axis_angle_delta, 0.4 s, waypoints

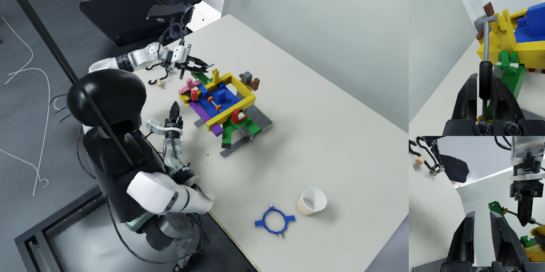R 245 126 130, 65 75 16, 11 -30 95, 16. L 376 118 228, 61 -77 -20, -74 -46 -50, 12. Camera -35 -357 824, 34 40 -85, 76 -65 0

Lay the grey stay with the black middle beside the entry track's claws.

right position: 0.0 0.0 0.0; rotation: 0.83 -0.31 0.46 0.2; gripper: 1.7
left position: 0.0 -0.3 -0.1; rotation: -0.82 0.36 -0.45 0.7; gripper: 0.0
